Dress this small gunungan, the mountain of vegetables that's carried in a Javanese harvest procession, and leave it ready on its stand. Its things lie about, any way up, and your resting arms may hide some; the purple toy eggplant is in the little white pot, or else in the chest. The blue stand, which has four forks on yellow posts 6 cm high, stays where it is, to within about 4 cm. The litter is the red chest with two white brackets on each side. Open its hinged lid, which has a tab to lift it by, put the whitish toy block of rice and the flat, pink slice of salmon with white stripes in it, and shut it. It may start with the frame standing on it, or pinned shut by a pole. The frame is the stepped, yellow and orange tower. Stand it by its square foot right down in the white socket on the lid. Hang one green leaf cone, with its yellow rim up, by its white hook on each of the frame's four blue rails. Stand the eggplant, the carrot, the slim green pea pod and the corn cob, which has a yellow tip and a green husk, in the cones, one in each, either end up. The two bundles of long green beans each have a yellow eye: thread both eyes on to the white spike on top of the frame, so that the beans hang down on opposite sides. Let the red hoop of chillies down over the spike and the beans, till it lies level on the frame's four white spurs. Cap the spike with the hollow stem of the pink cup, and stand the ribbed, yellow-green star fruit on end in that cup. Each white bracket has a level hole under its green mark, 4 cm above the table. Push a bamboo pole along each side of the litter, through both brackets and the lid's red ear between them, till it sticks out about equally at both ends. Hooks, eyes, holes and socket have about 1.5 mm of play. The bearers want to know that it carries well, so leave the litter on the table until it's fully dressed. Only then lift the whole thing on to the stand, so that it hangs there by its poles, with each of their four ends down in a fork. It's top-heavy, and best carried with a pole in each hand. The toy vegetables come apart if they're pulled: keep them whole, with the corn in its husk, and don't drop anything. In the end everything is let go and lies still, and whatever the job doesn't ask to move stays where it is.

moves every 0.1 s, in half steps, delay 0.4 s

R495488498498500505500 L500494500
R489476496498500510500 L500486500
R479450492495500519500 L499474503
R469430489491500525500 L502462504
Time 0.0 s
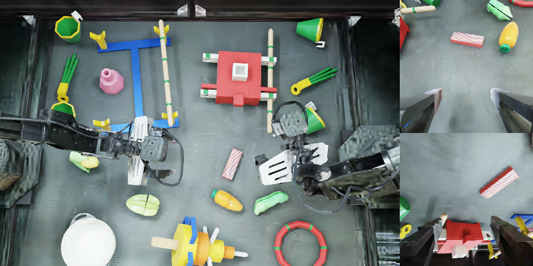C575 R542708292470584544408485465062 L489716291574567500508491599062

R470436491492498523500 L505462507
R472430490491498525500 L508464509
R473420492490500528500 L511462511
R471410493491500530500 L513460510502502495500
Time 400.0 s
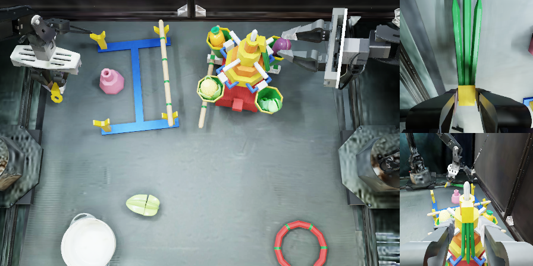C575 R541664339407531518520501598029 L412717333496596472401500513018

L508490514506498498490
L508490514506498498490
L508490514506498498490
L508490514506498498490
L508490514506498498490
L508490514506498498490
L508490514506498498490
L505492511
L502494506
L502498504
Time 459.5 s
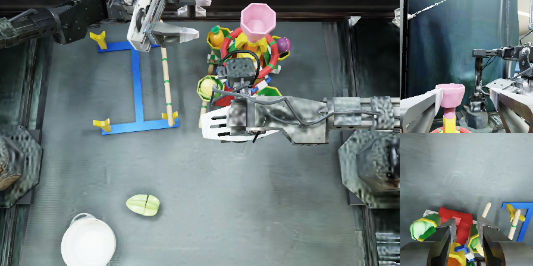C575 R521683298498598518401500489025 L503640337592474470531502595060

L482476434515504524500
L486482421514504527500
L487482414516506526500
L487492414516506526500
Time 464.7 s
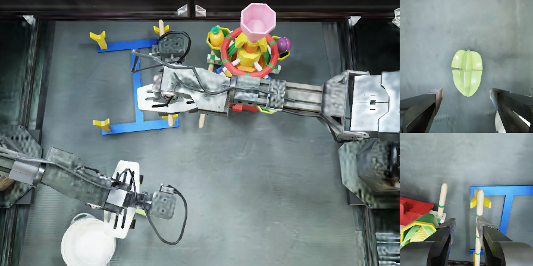C575 R489696315500599515400501490025 L466714264511599499514500599060

R485508522503500503500
R487508521
R490504517
R490504517
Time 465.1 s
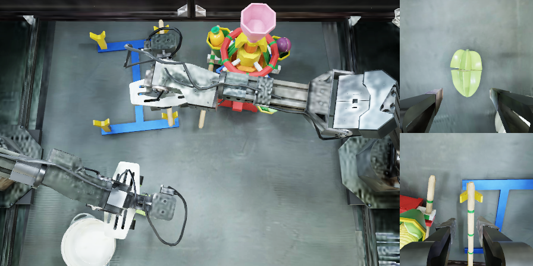C575 R485699318498599516401500490025 L466714263511599499514500599060

R492500517
R493502514
R496504515
R497504512
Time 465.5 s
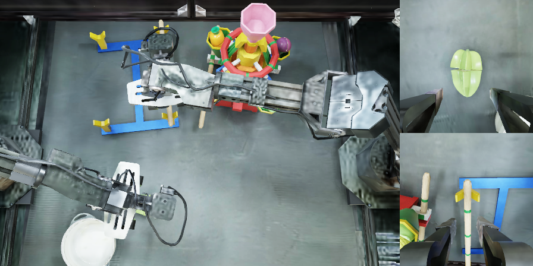C575 R484701319498599517401500489025 L466714263511599499514500599060

R498500512
R500500511
R501500513
R501500513
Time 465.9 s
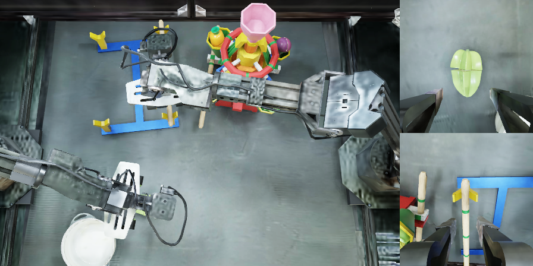C575 R483702320497598517401499489025 L466714263511599499514500599060

R501500513
R501500513
R501500513
R501498508
R500498504
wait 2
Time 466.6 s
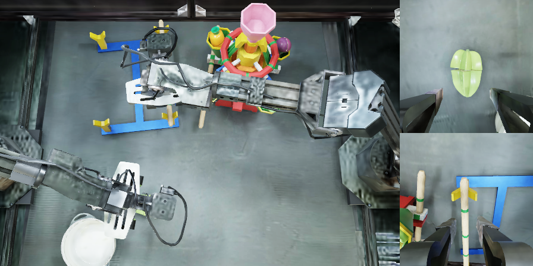C575 R483702321497598517401499490025 L466714263511599499514500599060

hold
R500504500
R498512501
R500528504
R502540506
R503536507
R503532507
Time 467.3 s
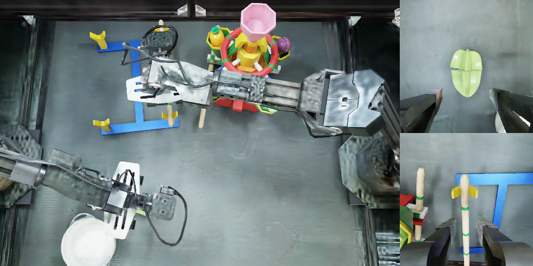C575 R483702322497598518401499490025 L466714263511599499514500599060

R504528505
R503526503
R504520505
R503518503
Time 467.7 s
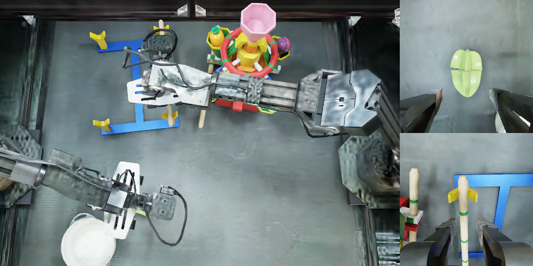C575 R482708322496598518401498489025 L466714263511599499514500599060

R503518503
R505516502
R503516503
R503516501
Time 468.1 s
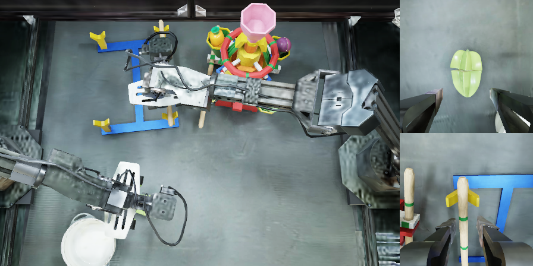C575 R482711323496598518401498489025 L466714263511599499514500599060

R505512502
R505506502
R505506502
R503504503
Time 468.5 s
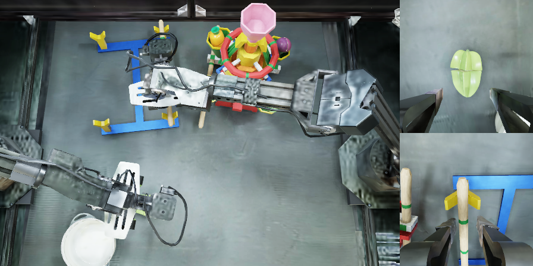C575 R482713323496598518401498489025 L466714263511599499514500599060

R504504500
R504504500
R504504500
R503502501
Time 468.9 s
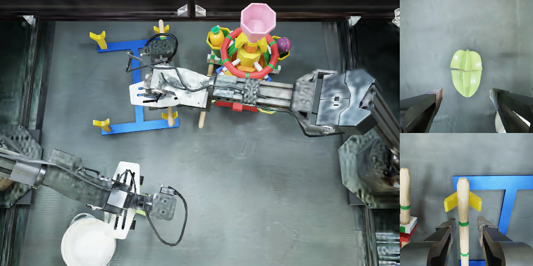C575 R482714323497598518401499489025 L466714263511599499514500599060

R503502501
R503502501
R503502501
R503502501
hold
R503502501502500499475
R501502497500500500475
R502502499500500500488
R502502499500500500490
R500502496500500500490
R500502496500500500490
hold
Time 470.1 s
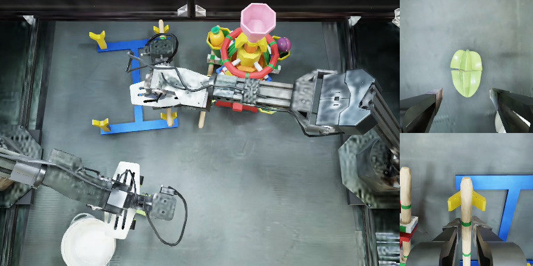C575 R483714324497598518401499489011 L466714263511599499514500599060

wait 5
R499474498
R500450500
R498426501
R494412501
R491426499501500506490
R492450501501498506490
R492468501501498506490
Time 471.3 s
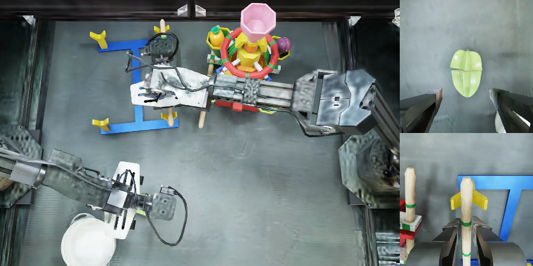C575 R484711323500598518401502490011 L466714263511599499514500599060

R491470499501498506490
R491470499501498506490
R491470499501498506490
R491470499501498506490
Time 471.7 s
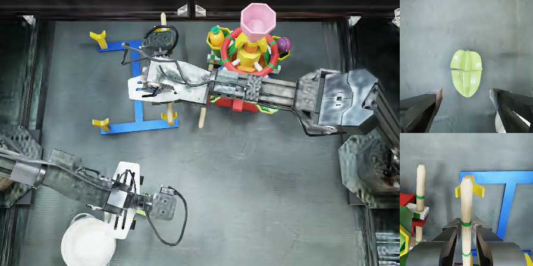C575 R484706324500598518400502491011 L466714263511599499514500599060

R489470500501498506490
R491472499501498506490
R491474499501498506490
R492474501501498506490
R492474501501498506490
R492474501501498506490
R492474501501498506490
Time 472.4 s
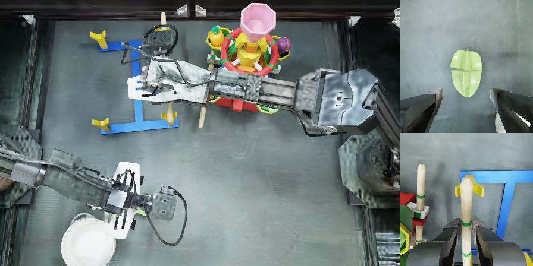C575 R484705324500598518400502491011 L466714263511599499514500599060

R492474501501498506490
R494478501
R494480501
R494482501
R494482501
R496482500
R494482501
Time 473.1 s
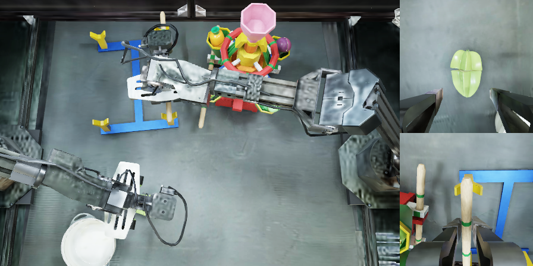C575 R483704324499598518400501491011 L466714263511599499514500599060

R494482501
R496484500
R496484500
R496482500
R496482500
R496482500
R496482500
R496484500
R496486500
R496490502
R498494501
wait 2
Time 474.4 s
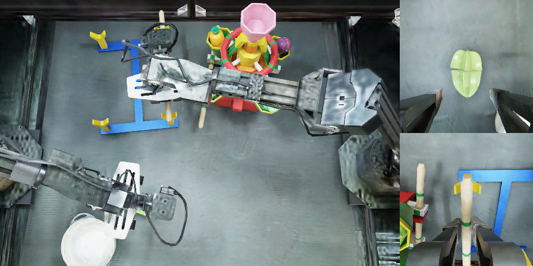C575 R483703323498598518400500490011 L466714263511599499514500599060

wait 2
R505486476506502504490
R511472450511506506490
R515468428515508509490
R532462412521506508490
R551454411528506505490
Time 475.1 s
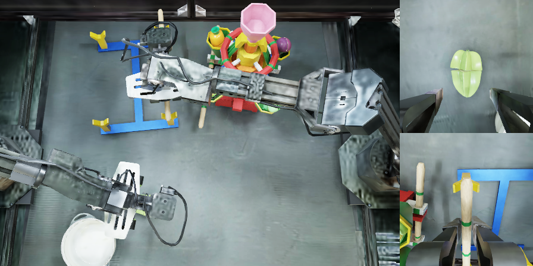C575 R483701324497598519400498491011 L466714263511599499514500599060

R557458421530504504490
R555470431528500503490
R554480442523500503490
R548494440518498506490
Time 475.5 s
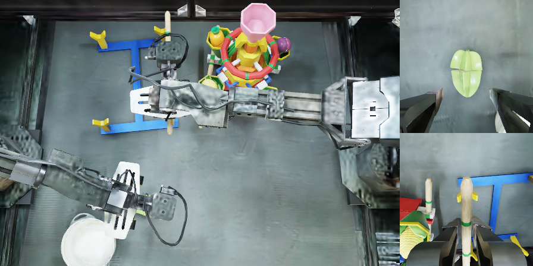C575 R487691310491595531400492496011 L466714263511599499514500599060

R543504434514496507490
R539510429512496508490
R535522424505494507490
R536532426501494506490
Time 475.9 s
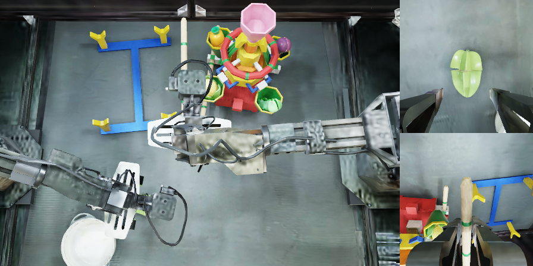C575 R496684298486589543401487496011 L466714263511599499514500599060

R534538427498494505490
R534544427495494504490
R534550427492494506490
R535554429491494504490
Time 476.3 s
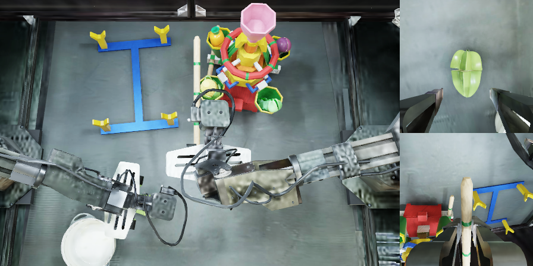C575 R502684285478587545402479493011 L466714263511599499514500599060

R538556431488496503490
R543560432487498501490
R544562435487498501490
R549566442486500502490
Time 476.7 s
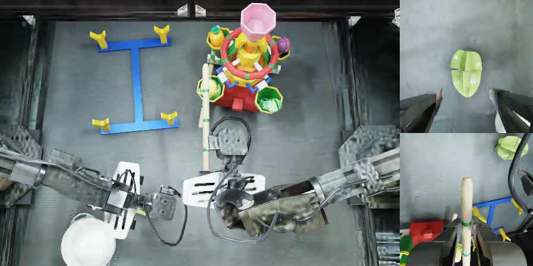C575 R507689272471587539404472492011 L466714263511599499514500599060

R553568447485502500490
R557570450485504500490
R564574466487508499490
R568578482488510498490
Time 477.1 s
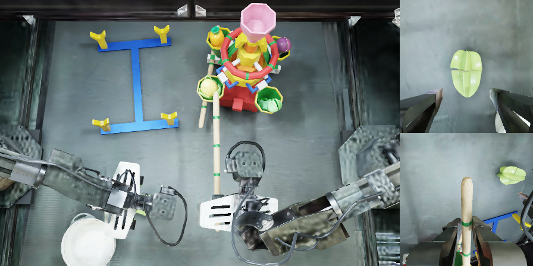C575 R513696261466589530406466495011 L466714263511599499514500599060

R567576493493510499490
R548558499497508497490
R541550510503506497490
R538546523506506498490
